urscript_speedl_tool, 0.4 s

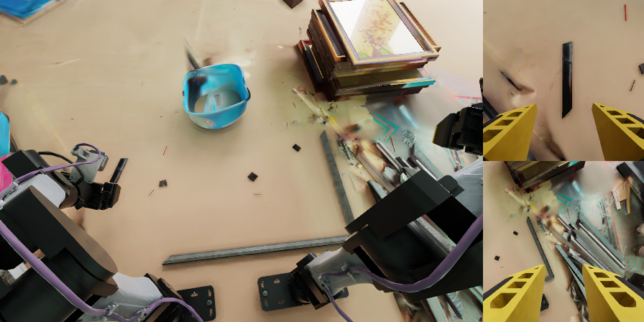R 402 405 269, 12 89 43, 96 1 -29, 45. L -375 628 271, -5 87 49, 97 15 -17, 74. Camera 687, 0 87 49, 100 0 0

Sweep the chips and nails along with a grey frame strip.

speedl(in_tool([0.000, 0.000, 0.000, 0.00, 0.00, 0.00]), a=5) # right
rq_move(132) # right
speedl(in_tool([0.001, 0.000, 0.000, -0.01, 0.00, 0.00]), a=5) # left
rq_move(55) # left
